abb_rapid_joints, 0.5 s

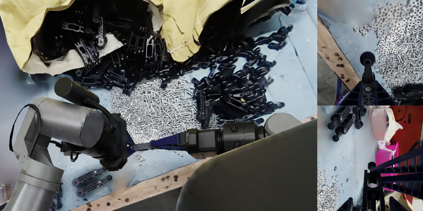R joints -3 -19 19 -76 74 -52 -112, 299 -6 129, 28 91 -30, 9 29 95, 40. L joints -33 24 -31 -88 51 87 -21, 318 52 122, -9 -30 -95, 95 -30 1, 14. Camera 126 56 998, 29 -11 -95, -36 -93 0
T_ROB_R: MoveAbsJ [-2.8,-19.3,18.9,-75.6,74.0,-51.6,-112.5], vmax, fine, tool0;
T_ROB_R: g_MoveTo 39.6;
T_ROB_L: MoveAbsJ [-33.2,23.8,-31.1,-87.8,51.0,86.7,-21.4], vmax, fine, tool0;
T_ROB_L: g_MoveTo 13.5;

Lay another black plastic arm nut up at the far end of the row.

T_ROB_R: g_MoveTo 40.1;
T_ROB_L: MoveAbsJ [-33.1,27.8,-30.5,-82.7,51.5,84.6,-13.2], vmax, fine, tool0;
T_ROB_L: g_MoveTo 0.0;
